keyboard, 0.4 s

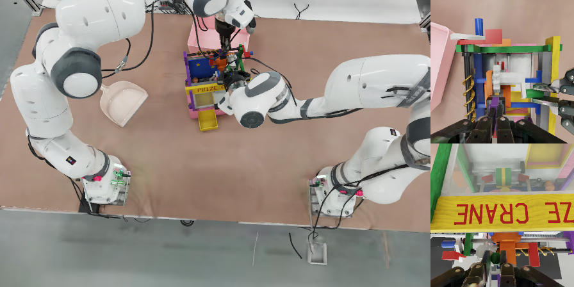R 63 789 583, -14 49 86, -99 1 -17, 14. L 38 748 647, -1 100 1, 17 1 -99, 1. Camera 1090, 1 95 32, 100 -1 0

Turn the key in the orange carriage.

R> x14 L> f1 x1
